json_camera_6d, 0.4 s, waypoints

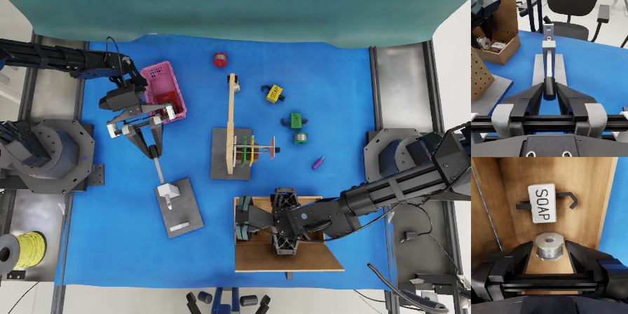R 112 166 727, -5 22 98, 4 -98 22, 51. L -197 -13 671, 29 94 17, -95 31 -7, 18. Camera 771, 1 -19 -98
{"right": {"position": [0.112, 0.166, 0.727], "rotation": [-0.998, -0.047, -0.036, 0.038, -0.975, 0.217], "gripper": 0.051}, "left": {"position": [-0.197, -0.013, 0.671], "rotation": [0.116, 0.144, -0.983, -0.949, 0.308, -0.066], "gripper": 0.018}}

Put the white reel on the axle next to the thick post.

{"right": {"position": [0.112, 0.166, 0.727], "rotation": [-0.999, -0.043, -0.031, 0.035, -0.976, 0.214], "gripper": 0.026}, "left": {"position": [-0.197, -0.013, 0.670], "rotation": [0.114, 0.143, -0.983, -0.949, 0.307, -0.066], "gripper": 0.014}}
